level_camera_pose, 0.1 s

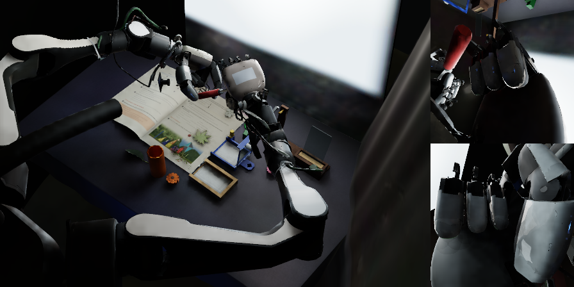R 36 858 849, -59 67 46, 13 64 -76, 1, tips 22 80 70, 23 56 76, 9 71 10, 26 66 -2, 39 65 -17. L -28 920 891, 48 6 -87, 80 38 47, 44, tips 37 -98 78, 34 -25 82, 25 -66 19, 40 -65 2, 52 -63 -12. Camera 1119, 0 79 62, 100 0 0
R509715462441567546513564424001t500500500i500500500m500500500r500500500l500500500 L493730473548506413580538547044t500500500i500500500m500500500r500500500l500500500

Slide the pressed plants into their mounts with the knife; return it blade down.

R509715462442567546513564424000 L494730472548506412580538546000t500508498i501493498
